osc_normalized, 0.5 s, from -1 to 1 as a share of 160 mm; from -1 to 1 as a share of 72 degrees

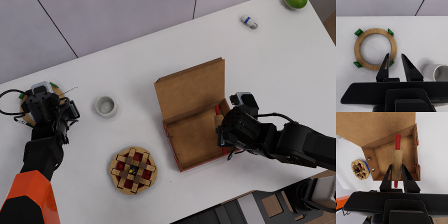R 254 -135 105, 43 19 -88, -25 -92 -32, 24. L 504 261 45, 67 -1 -74, -2 -100 0, 32. Camera 171 51 843, 24 -9 -97, -36 -93 0

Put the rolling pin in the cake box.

[0.082, 0.481, -0.026, 0.012, -0.009, 0.167, 1.00, -0.002, -0.003, 0.001, 0.001, 0.000, -0.003, 0.35]
